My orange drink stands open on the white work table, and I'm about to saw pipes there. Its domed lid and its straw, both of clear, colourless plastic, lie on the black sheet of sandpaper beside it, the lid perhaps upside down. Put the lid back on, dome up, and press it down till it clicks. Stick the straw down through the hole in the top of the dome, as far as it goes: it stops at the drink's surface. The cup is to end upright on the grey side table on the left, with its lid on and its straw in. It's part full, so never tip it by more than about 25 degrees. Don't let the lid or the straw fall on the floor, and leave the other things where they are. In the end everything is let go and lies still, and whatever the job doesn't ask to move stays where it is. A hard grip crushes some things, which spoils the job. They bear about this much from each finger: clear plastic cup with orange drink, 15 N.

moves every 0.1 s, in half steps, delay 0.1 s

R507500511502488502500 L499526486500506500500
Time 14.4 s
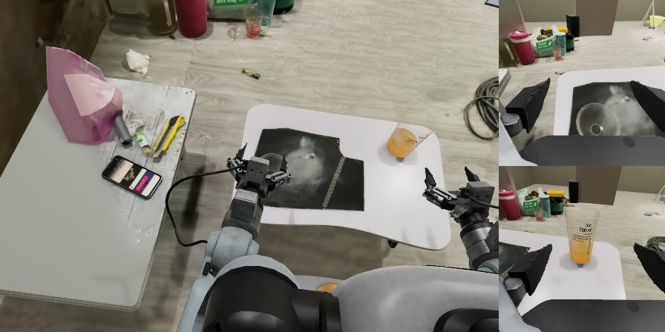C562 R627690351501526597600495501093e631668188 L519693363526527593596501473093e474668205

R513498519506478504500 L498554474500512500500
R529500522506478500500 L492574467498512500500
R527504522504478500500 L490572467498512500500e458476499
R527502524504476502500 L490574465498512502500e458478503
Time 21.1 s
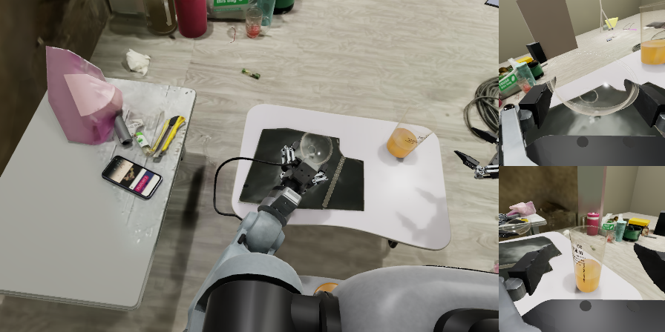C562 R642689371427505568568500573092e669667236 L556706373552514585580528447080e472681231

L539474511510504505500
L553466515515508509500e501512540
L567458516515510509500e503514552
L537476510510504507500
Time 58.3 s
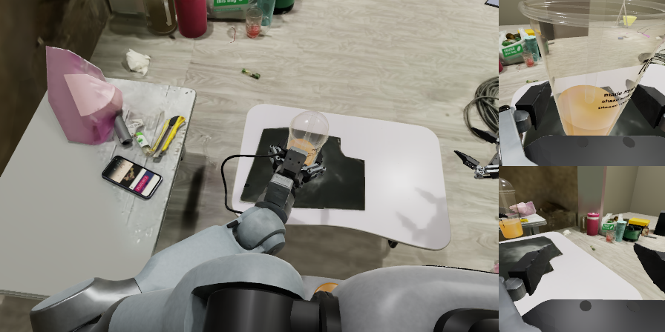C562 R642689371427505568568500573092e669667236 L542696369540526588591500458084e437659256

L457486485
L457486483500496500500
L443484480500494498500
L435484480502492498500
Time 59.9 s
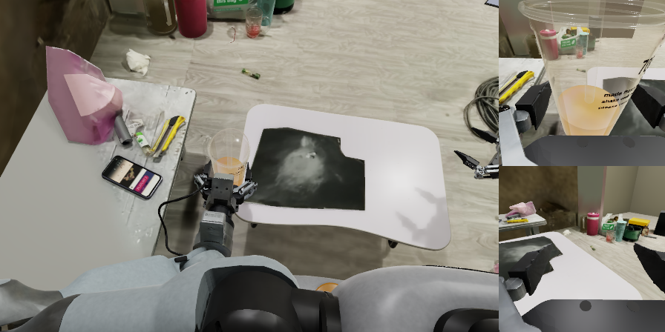C562 R642689371427505568568500573092e669667236 L495693353510526596599500490084e419622251

L461494481500486500500
L461494483500486498500e499492482
L447490479502480498500e500490476
L436494472500476498500
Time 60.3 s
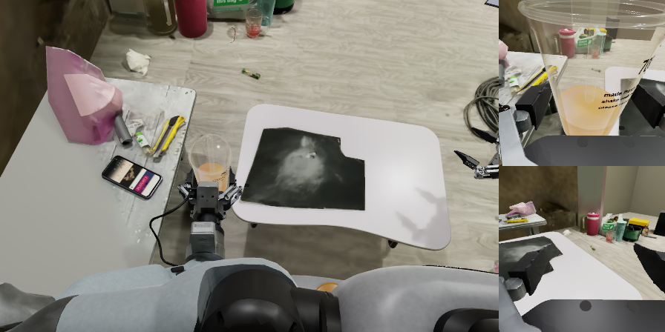C562 R642689371427505568568500573092e669667236 L484692349497526597600500503084e419618250

L461494481500486498500
L463494482502488500500e502496468
L445492476502480498500e508500446
L432496469500476498500
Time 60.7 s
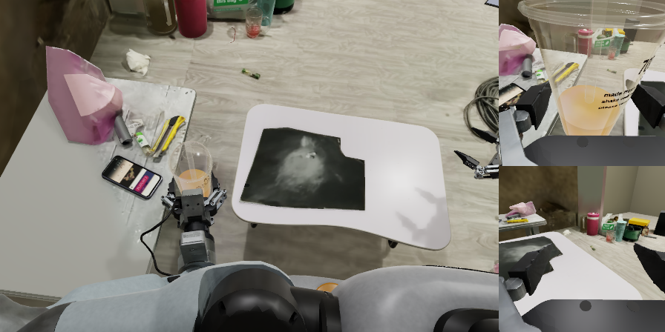C562 R642689371427505568568500573092e669667236 L473692344485526595599500516084e419617246

L457494481502484498500
L461494481502486500500e516508433
L443494476502480500500e524508411
L430496469500476500500
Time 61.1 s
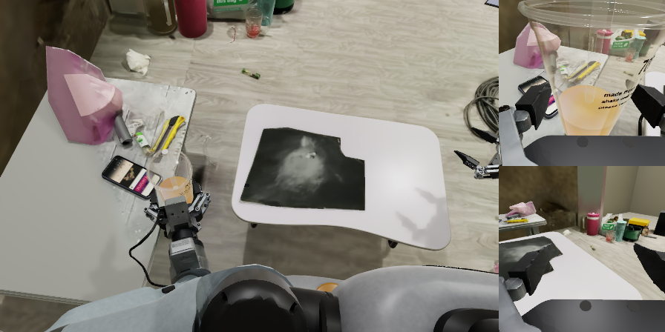C562 R642689371427505568568500573092e669667236 L462692338472526592596500529084e421617235

L455496481500484500500
L457494481502484500500e529510428
L443494476502480498500e540514408
L430498467502476498500
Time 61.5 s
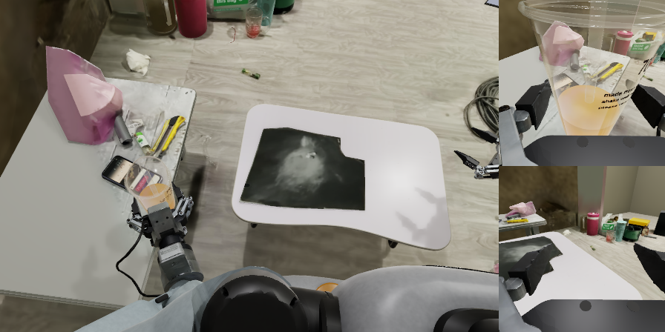C562 R642689371427505568568500573092e669667236 L451692333459526588591500542084e425618223

L453494483502484500500
L453496481500484500500e531510450
L441494476502480500500e540514436
L430496467502476500500
